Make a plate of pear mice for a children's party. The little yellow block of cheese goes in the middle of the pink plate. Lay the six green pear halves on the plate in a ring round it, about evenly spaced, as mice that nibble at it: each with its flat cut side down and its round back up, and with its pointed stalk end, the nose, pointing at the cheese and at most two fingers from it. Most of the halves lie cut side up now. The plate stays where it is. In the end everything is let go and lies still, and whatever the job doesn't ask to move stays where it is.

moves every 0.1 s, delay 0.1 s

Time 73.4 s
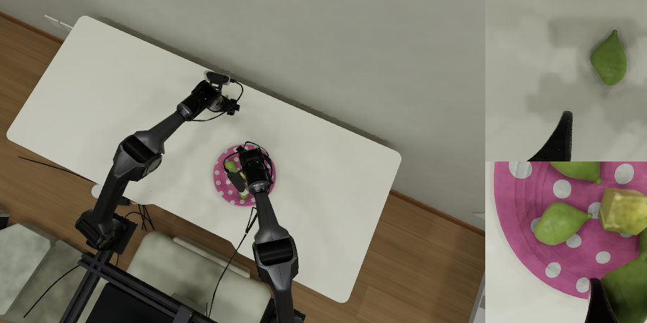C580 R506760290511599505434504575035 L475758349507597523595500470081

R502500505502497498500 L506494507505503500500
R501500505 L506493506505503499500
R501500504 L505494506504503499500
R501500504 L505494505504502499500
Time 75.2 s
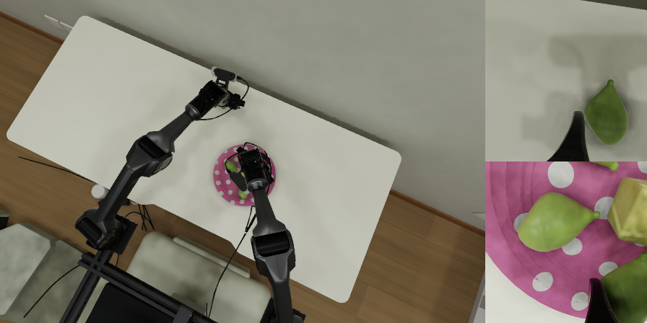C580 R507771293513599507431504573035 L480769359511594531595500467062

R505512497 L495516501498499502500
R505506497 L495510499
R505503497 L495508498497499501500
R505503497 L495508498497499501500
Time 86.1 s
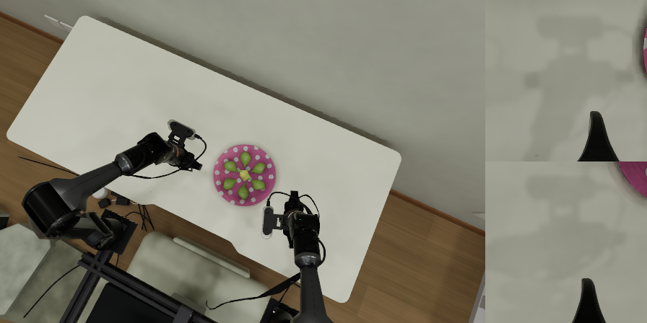C580 R531740250499600508506492599046 L448737296512599508588493453043

hold
hold
hold
hold
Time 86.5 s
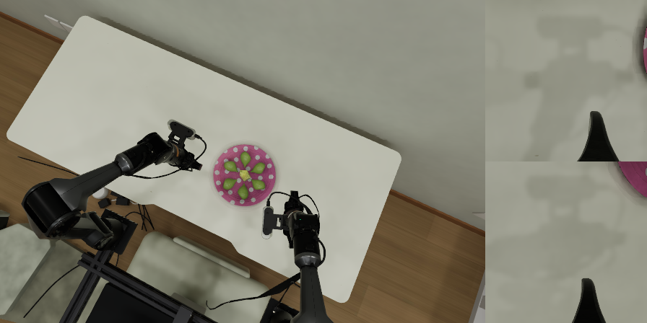C580 R531740250499600508506492599046 L448737296512599508588493453043

done
